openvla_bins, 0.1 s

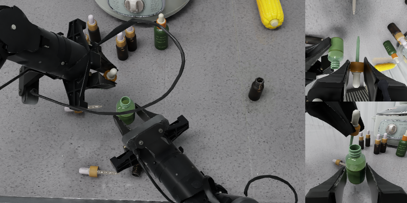R -42 26 714, -55 -61 57, 83 -49 28, 32. L -76 -41 678, 55 22 80, -7 -95 31, 22. Camera 690, -2 -51 -86

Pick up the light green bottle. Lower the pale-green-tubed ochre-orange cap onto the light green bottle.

128 128 128 128 128 128 56 129 127 128 127 129 125 29
